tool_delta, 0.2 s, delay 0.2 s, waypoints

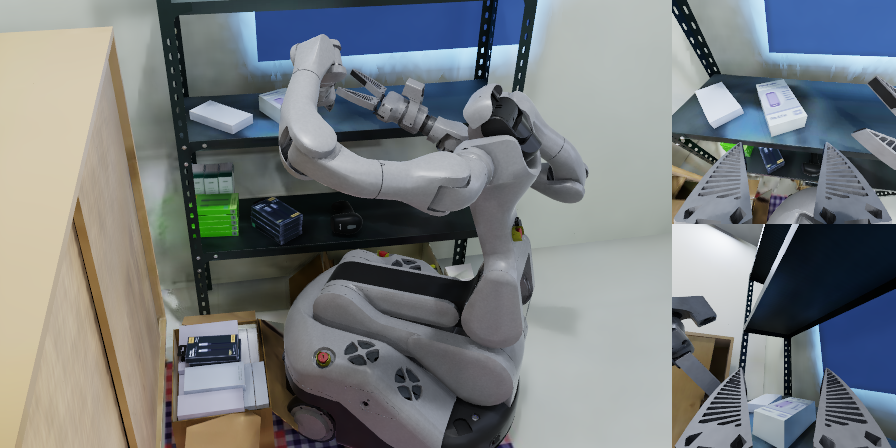R 31 786 1845, -88 -37 30, 32 0 95, 118. L -82 829 1757, -19 69 69, 96 0 27, 119. Camera 1710, 0 56 83, 100 0 0

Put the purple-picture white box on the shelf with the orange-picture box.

done
